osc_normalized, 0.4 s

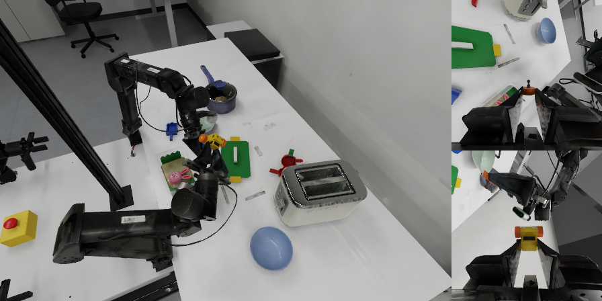R 243 -179 312, 44 87 21, -61 12 78, 29. L 224 -90 198, 1 -61 -79, -42 -72 55, 24. Camera 123 -568 798, 24 58 -78, 92 -39 0

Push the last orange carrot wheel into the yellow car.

[0.007, 0.092, -0.259, -0.165, -0.336, -0.024, 1.00, -0.040, 0.136, 0.242, -0.195, 0.226, 0.247, 1.00]
